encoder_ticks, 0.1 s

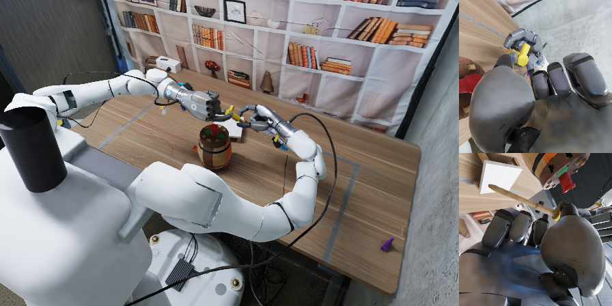R joints -23 -42 -40 -60 24 52 42, 540 -83 231, -29 82 -49, -92 -39 -11, 29, tips -61 -145 231, -58 -183 231, -28 -136 138, -7 -141 132, 7 -152 120. L joints 12 53 54 -107 115 -16 52, 514 -48 273, 77 -56 -30, -43 -80 41, 19, tips -62 152 219, -63 182 219, -32 148 125, -15 158 120, 5 162 111. Camera -231 -439 965, 60 31 -73, 46 -89 0
1783,1574,1593,1360,2323,2636,2529,29,-61,-145,231,-58,-183,231,-28,-136,138,-7,-141,132,7,-152,120,2189,2647,2667,833,3356,1869,2640,19,-62,152,219,-63,182,219,-32,148,125,-15,158,120,5,162,111

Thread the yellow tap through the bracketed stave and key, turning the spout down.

1783,1574,1593,1360,2323,2636,2529,31,-60,-145,231,-58,-182,230,-28,-136,138,-7,-141,132,7,-152,120,2203,2674,2657,814,3334,1874,2625,0,-62,152,219,-63,182,219,-32,148,126,-15,158,120,5,162,111
